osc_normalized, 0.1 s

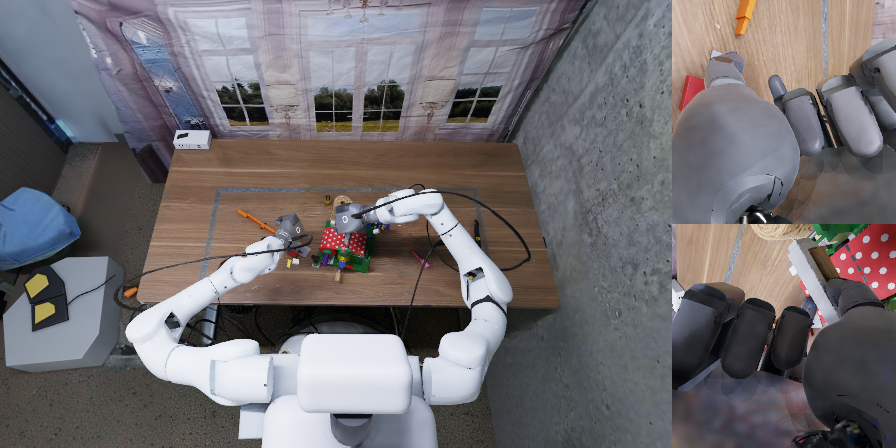R 515 -17 181, 49 -10 -87, -22 -98 -1, 13, tips -60 -149 230, -58 -168 230, -26 -135 139, -12 -143 129, 5 -151 122. L 536 208 87, 44 56 -70, 81 -58 6, 30, tips -69 149 218, -69 188 218, -32 147 125, -13 153 117, 9 153 118. Camera -107 31 1335, 48 0 -88, 1 -100 1

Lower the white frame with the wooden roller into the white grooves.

[-0.012, 0.014, -0.023, 0.004, 0.007, 0.005, 1.00, 0.000, 0.000, 0.000, 0.000, 0.000, 0.000, 0.000, 0.000, 0.000, 0.000, 0.000, 0.000, 0.000, 0.000, 0.000, 0.051, 0.046, -0.058, 0.009, 0.008, 0.010, 0.40, 0.000, 0.000, 0.000, 0.000, 0.000, 0.000, 0.000, 0.000, 0.000, 0.000, 0.000, 0.000, 0.000, 0.000, 0.000]
